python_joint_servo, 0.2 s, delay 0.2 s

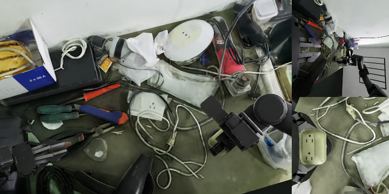R joints -37 -68 52 -117 -136 71 -69, 276 -271 47, 0 0 -100, 42 -91 0, 91. L joints -37 86 -61 -110 59 -13 -53, 361 211 202, 9 -94 -33, -100 -9 0, 15. Camera 180 17 1199, 25 -7 -96, -26 -96 0
right.servo_j([-0.649, -1.186, 0.907, -2.035, -2.375, 1.233, -1.211])
right.gripper.move(0.091)
left.servo_j([-0.648, 1.504, -1.058, -1.919, 1.026, -0.235, -0.923])
left.gripper.move(0.015)

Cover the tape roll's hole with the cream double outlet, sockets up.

right.servo_j([-0.613, -1.161, 0.899, -2.007, -2.291, 1.235, -1.154])
right.gripper.move(0.077)
left.gripper.move(0.016)
